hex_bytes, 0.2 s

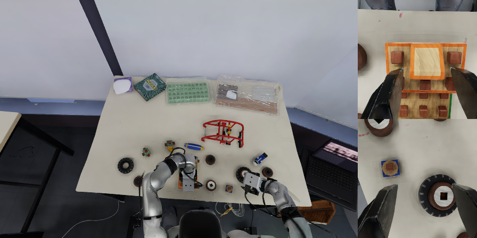R 307 910 163, -44 82 36, 39 -19 90, 58. L 41 950 167, 1 96 -29, -100 1 2, 50. Camera 1021, 0 88 48, 100 0 0

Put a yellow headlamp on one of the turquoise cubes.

75D8337C16406EE5E648482F8DB6A28F68076B4613
